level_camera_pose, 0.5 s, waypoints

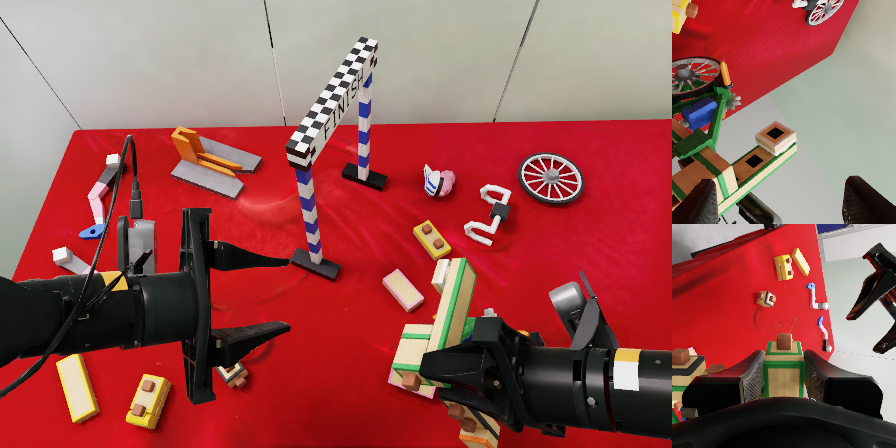R 82 434 105, -79 58 22, -51 -81 28, 31. L -74 409 174, 81 50 31, 0 -54 84, 54. Camera 693, -3 85 52, 100 4 0
R521609276421558522449419528031 L481602294581550531500446584054

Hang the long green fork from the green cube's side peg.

R524617277433572518427432497000 L482603292581551528503447585055
